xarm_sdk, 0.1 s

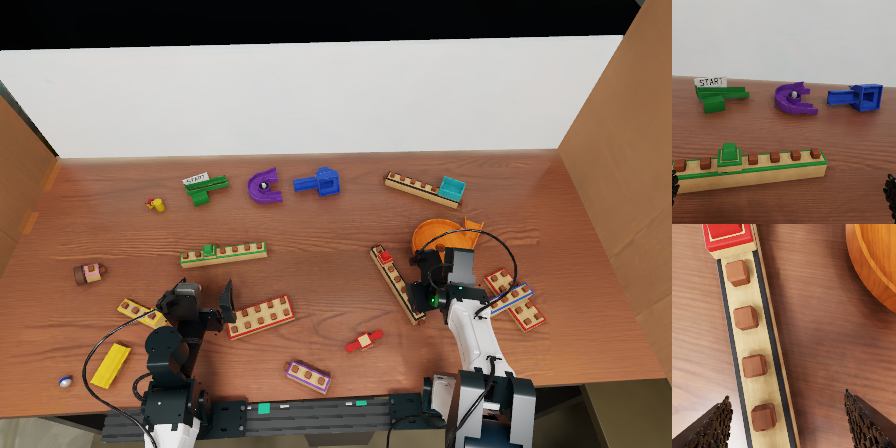R 256 -247 79, 51 18 -84, 28 -96 -4, 57. L 240 231 171, 99 -13 -10, -12 -99 8, 103. Camera -150 -30 964, 56 -2 -83, -4 -100 0
right.set_servo_cartesian([256.3, -247.0, 79.4, -177.5, -33.0, 14.9])
right.set_gripper_position(475)
left.set_servo_cartesian([240.4, 230.9, 170.5, 141.5, -83.0, 31.2])
left.set_gripper_position(850)

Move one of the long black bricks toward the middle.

right.set_servo_cartesian([256.9, -230.5, 82.3, -179.7, -36.6, 22.2])
right.set_gripper_position(472)
left.set_servo_cartesian([240.4, 230.9, 170.8, 141.5, -83.1, 31.1])
